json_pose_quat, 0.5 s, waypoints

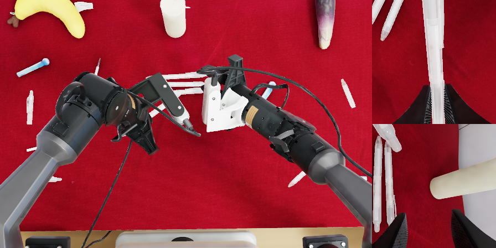R 383 -53 126, 55 59 -58, 73 -1 68, 37. L 300 83 132, -9 -15 -99, -83 -54 15, 10. Camera 257 -10 853, 5 0 -100, -2 -100 -1
{"right": {"position": [0.383, -0.053, 0.126], "rotation": [0.039, 0.549, 0.701, 0.454], "gripper": 0.037}, "left": {"position": [0.300, 0.083, 0.132], "rotation": [0.086, 0.877, -0.472, -0.004], "gripper": 0.010}}

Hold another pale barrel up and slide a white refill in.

{"right": {"position": [0.417, -0.108, 0.116], "rotation": [0.019, 0.721, 0.559, 0.410], "gripper": 0.042}, "left": {"position": [0.340, 0.052, 0.082], "rotation": [0.014, 0.783, -0.622, -0.009], "gripper": 0.000}}
